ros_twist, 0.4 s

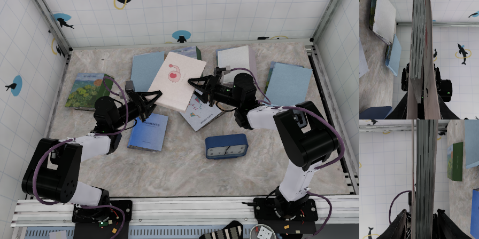R 379 -10 200, 42 91 -3, -3 -2 -100, 30. L 335 103 204, 55 -83 -1, 2 0 100, 16. Camera -172 -7 943, 49 5 -87, 0 -100 -5

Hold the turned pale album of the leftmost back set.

right_twist: {linear: {x: 0.000, y: 0.000, z: 0.002}, angular: {x: 0.00, y: 0.00, z: 0.00}}
right_gripper: {position: 0.000}
left_twist: {linear: {x: -0.008, y: 0.001, z: -0.001}, angular: {x: 0.00, y: 0.00, z: -0.02}}
left_gripper: {position: 0.029}
